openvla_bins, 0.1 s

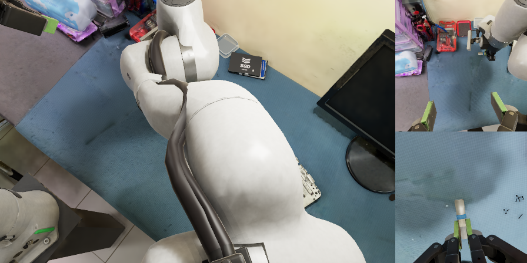R -39 -128 832, -1 33 94, 69 -68 25, 12. L -270 -197 486, 32 -10 94, 80 56 -21, 87. Camera 803, 0 -32 -95

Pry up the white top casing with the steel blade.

128 135 124 127 131 141 1 128 128 128 128 128 128 254
